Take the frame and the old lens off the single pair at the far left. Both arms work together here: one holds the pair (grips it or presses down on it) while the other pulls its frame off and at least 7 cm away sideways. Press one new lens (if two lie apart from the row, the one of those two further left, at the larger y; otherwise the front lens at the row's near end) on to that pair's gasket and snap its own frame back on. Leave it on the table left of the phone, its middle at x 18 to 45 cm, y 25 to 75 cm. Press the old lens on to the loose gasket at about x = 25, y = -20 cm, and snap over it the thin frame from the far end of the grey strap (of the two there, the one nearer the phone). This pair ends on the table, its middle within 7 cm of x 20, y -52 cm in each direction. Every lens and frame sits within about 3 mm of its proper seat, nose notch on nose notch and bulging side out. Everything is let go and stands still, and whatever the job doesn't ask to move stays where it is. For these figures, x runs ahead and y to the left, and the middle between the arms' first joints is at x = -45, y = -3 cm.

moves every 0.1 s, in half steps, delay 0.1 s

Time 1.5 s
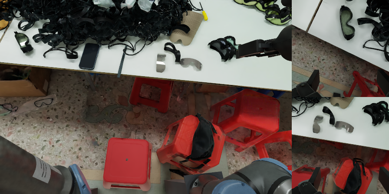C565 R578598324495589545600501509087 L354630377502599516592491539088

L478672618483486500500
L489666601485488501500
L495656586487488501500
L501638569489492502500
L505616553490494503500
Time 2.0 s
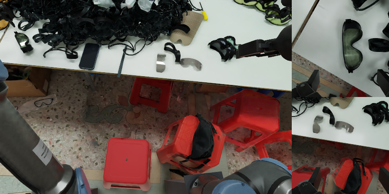C565 R578598324495589545600501509087 L350668401501600504587497549088

L505588536493494502500
L504554523
L502524511
L502506505
hold
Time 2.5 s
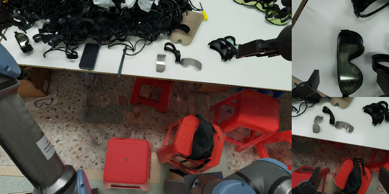C565 R578598324495589545600501509087 L350682407500600500586500552088

hold
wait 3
L500500500500500500474
L500500500500500500474
L500500500500500500475
L500500500500500500493
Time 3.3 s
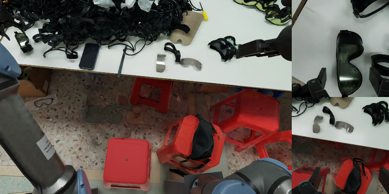C565 R578598324495589545600501509087 L351683407500600500586500551065

hold
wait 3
L500518500502500501500
L500560500505498504500
L504596495507498505500
L505590493507498505500
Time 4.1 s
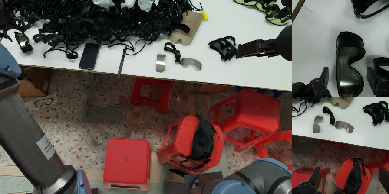C565 R578598324495589545600501509087 L350689408499600502585500552061

L505546493
L503514497
hold
hold
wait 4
L500498500500500500460
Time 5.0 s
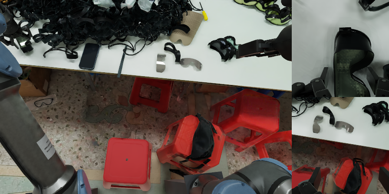C565 R578598324495589545600501509087 L351697407497600504585500552061

L500498500500500500460
L500498500500500500460
L499498502500500500460
L499498502500500500460
L499498502500500500460
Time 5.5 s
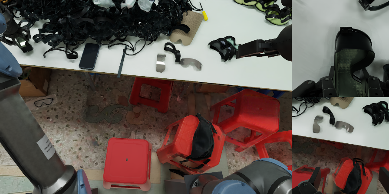C565 R578598324495589545600501509087 L351697407497600504585500552041

L500502500500500500460
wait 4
L500468500
L501436498
L517404489498492499490
L531398482497482497490
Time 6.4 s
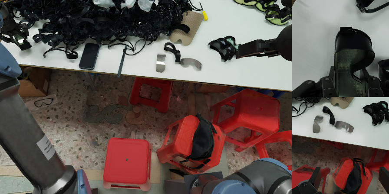C565 R578598324495589545600501509087 L352691406498600503585500553041

L555400468492470493490
L567404460491464490490
L578406453492460488490
L578408453492460488490
L578408453490460487490
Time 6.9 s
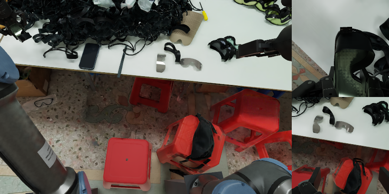C565 R578598324495589545600501509087 L365669398504600498569499572041

L578408453490460487490
L578406453492460488490
L578408453492460488490
L550442470494476493490
L520474486497490497490
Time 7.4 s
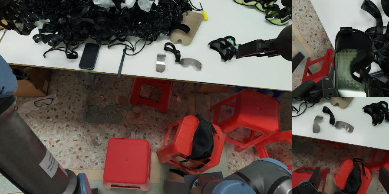C565 R578598324495589545600501509087 L383650388515599493544500590041

L500496500
hold
hold
hold
hold
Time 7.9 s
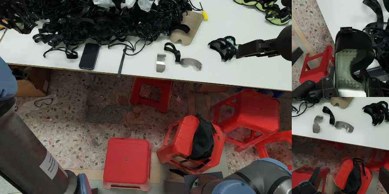C565 R578598324495589545600501509087 L384648387516598493542500591041

R493498506
R475492527502494501500
R444482556504486501500
R409476585503478503500
R376474609505474504500
R343478628507470505500
R313484640509464505500
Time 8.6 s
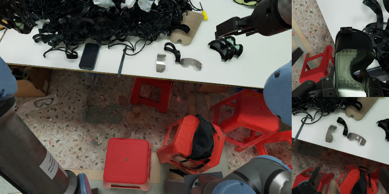C565 R560594341487588547597502523087 L384648387516598493542500591041

R281496645509460505500
R256512643509456505500
R231530634510454506500
R216550619510454508500
R314538570507470505500
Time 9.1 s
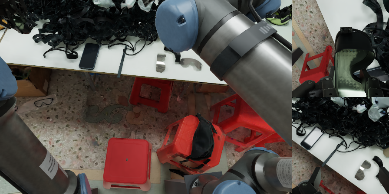C565 R507596373468583546585504553087 L384648387516598493542500591041

R311552556507470505500
R284568547509466505500
R309562540507472505500
R317572524507472505500
R304586512509470505500
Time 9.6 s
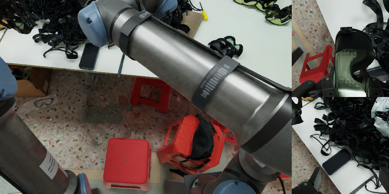C565 R462609385454579541569503572087 L384648387516598493542500591041

R241620505510460508500
R275618488508466507500
R310610476506470507500
R348596471507474505500
R388574474505480504500
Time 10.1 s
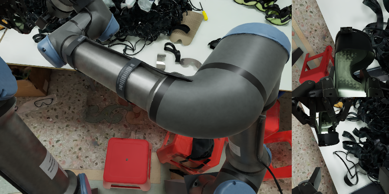C565 R414632383440574532548501588087 L384648387516598493542500591041

R431548484504488501500
R471522493
R492506499
hold
hold
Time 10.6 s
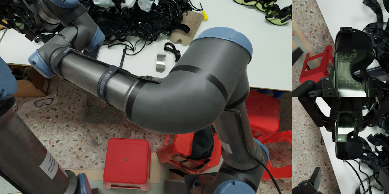C565 R402640380437572529541500591087 L384648387516598493542500591041

hold
R492504505498500499485
R482504512495500496485
R475506516494500493481
R475506516494500493495
R476514512
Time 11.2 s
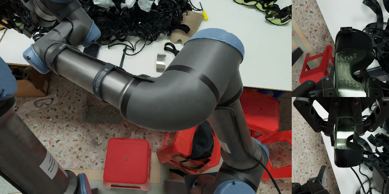C565 R399641383439575527541501591070 L384648387516598493542500591041

R477520510
R482524508
R484520507
R487516506
R486516503
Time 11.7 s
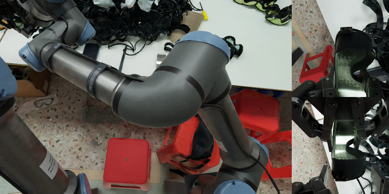C565 R394645385440575526541502591067 L384648387516598493542500591041

R490510503
R496506500
R500500500500500500460
R500502500500500500460
R500502500500500500460
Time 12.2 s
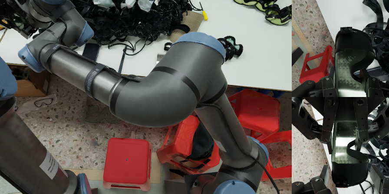C565 R393646385440575526541502591059 L384648387516598493542500591040

R500502500500500500460
R500502500500500500460
R500502500500500500460
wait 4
R501506498
R503512499
R503516497
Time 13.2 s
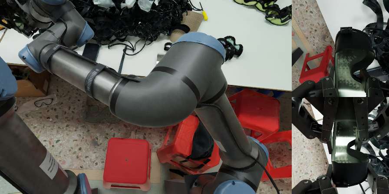C565 R393647385440575526541502591052 L384648387516598493542500591040

R503516499
R505522498
R505526498
R506530496
R505528498
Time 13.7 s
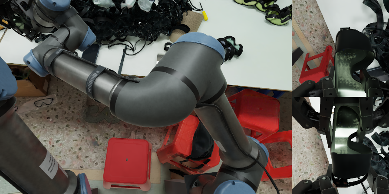C565 R394651385440575526541502591052 L384648387516598492542500591040

R505528498
R507526498
R505518498
R505516498
R503516499
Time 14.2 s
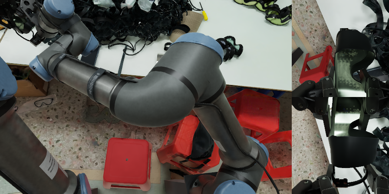C565 R395657384440575526541502591052 L384648387516598493542500591040

R504518500
R503518499
R505516498
R503516497
R503514499
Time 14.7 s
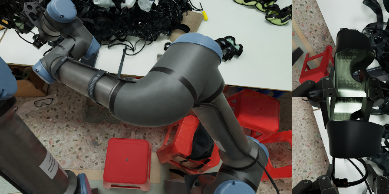C565 R396661384440575526541502591052 L384648387516598493542500591040

R517494494
R533480487
R528476487
R510482495
R500492500
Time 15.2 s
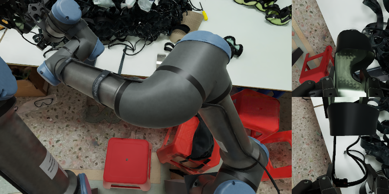C565 R400660382440576526541502591052 L384648387516598493542500591040

R500492500
R500494500
R500494500
hold
hold
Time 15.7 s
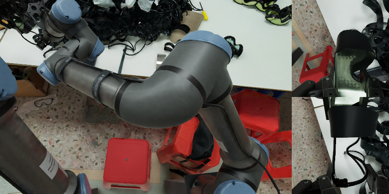C565 R400659382440575526541502591052 L384648387516598493542500591040

hold
hold
R511506500499506497490
R537522499496524494490
R572540496493548491490
R602548492493566491490
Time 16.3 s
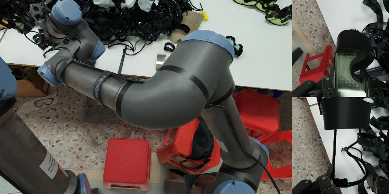C565 R404661382444577530549502587052 L384648387516598493542500591040

R618542490497570492490
R609530489500562496490
R578518492503542497490
R536508497503520499490
R509504499
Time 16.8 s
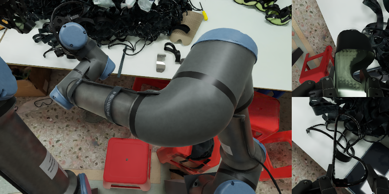C565 R426668380466580549582500557052 L384648387516598493542500591040

hold
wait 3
R512516496500506500490
R548548493502524501490
R597582488506546500490
R638598483512560502490
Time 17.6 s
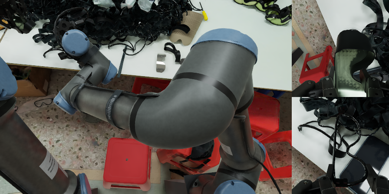C565 R432674379471579553587500548052 L384648387516598493542500591040

R655588476518564505490
R645566475519556507490
R602538480515538506490
R547514490507516503490
R510500497
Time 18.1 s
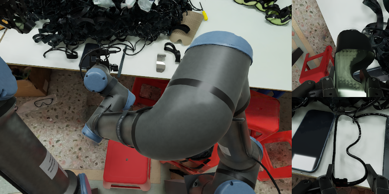C565 R461690374493571570600500510052 L384648387516598493542500591040

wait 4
R499510502
R500524500
R500532500
R502532501
R502528501
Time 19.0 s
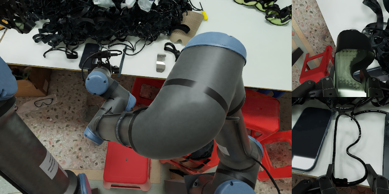C565 R461693374493571570600500509052 L384648387516598493542500591040

R502526501
R502516501
R502510501
R502504501500500500517
R502504501500500500517
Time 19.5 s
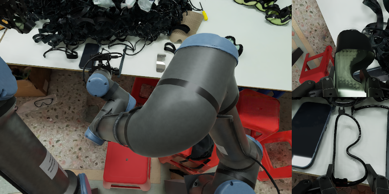C565 R461696374493571570600500509052 L384648387516598493542500591040

R503502499500500500517
R501502498500500500511
hold
hold
hold
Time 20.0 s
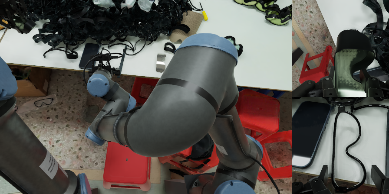C565 R461697374493571570600500509068 L384648387516598493542500591040

hold
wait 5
R501484486
R503470469
R506454457
R506452457
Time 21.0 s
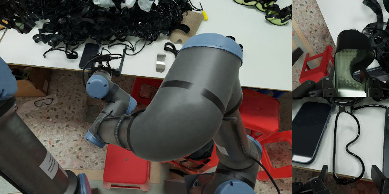C565 R462694371493571570600500509068 L384648387516598493542500591040

R504444463500500500495
R503440465500500500495
R503434471500500500480
R503434471500500500484
R502456484500500500485
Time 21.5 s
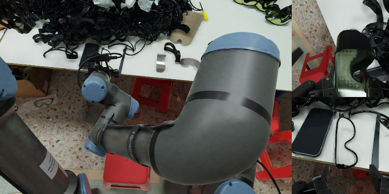C565 R462681363494571570600500509055 L384648387516598493542500591040

R501478492
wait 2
R495498502500498500500
R476496506497492501500
R447494514493482502500
R420492523489472502500
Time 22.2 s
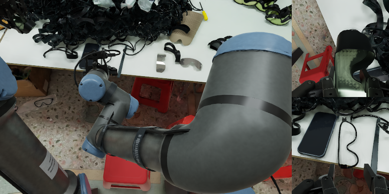C565 R460677362491572569599500512047 L384648387516598493542500591040

R399484529489462502500
R382474534490452505500
R372462538493446506500
R368450541499442508500
R370438542505440510500
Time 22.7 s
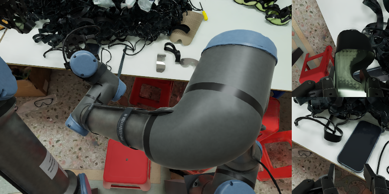C565 R435671369467576557589505545047 L384648387516598493542500591040

R379428541508438512500
R390422541513440511500
R406420537516444513500
R423426532521450512500
R441434524519458512500
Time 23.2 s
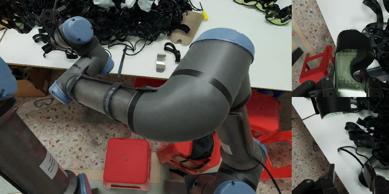C565 R409654378437567540559506581047 L384648387516598493542500591040

R459448518516468508500
R477466510510482506500
R492488505506492502500
hold
hold
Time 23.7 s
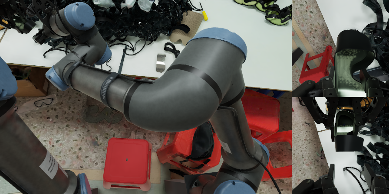C565 R402645381427559534542500591047 L384648387516598493542500591040

hold
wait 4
R492504505
R484506509
R476510512
R477510510
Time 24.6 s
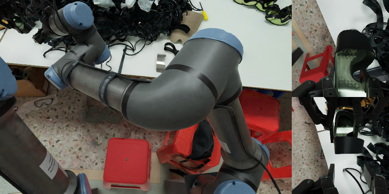C565 R400646382427559534542500591047 L384648387516598493542500591040

R475510510
R477510510
R477508510
R479506511
R483500506
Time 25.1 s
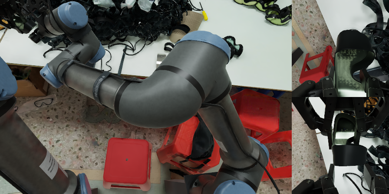C565 R395648385427559534542500591047 L384648387516598493542500591040

R488494504
R491492501
R492490503
R493494502
R496494500
